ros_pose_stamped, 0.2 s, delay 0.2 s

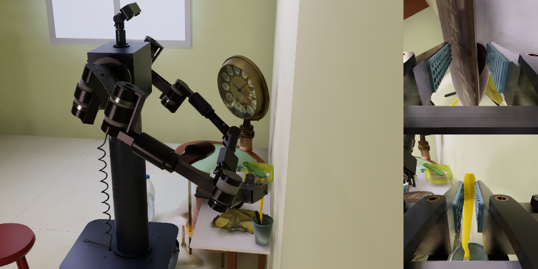R 582 -402 228, 37 89 -26, 93 -35 11, 12. L 427 -125 63, -12 -90 -42, 55 29 -79, 40. Camera 525 -1775 909, -10 93 -34, 99 11 0
right_pose: {position: {x: 0.5821, y: -0.4024, z: 0.2277}, orientation: {x: -0.632, y: -0.480, z: -0.524, w: 0.309}}
right_gripper: {position: 0.0118}
left_pose: {position: {x: 0.4273, y: -0.1254, z: 0.0628}, orientation: {x: 0.272, y: 0.797, z: -0.528, w: 0.105}}
left_gripper: {position: 0.0397}

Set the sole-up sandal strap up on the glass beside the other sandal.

right_pose: {position: {x: 0.5815, y: -0.4005, z: 0.1873}, orientation: {x: -0.632, y: -0.479, z: -0.523, w: 0.311}}
right_gripper: {position: 0.0000}
left_pose: {position: {x: 0.4268, y: -0.1301, z: 0.0611}, orientation: {x: 0.274, y: 0.797, z: -0.528, w: 0.107}}
left_gripper: {position: 0.0000}
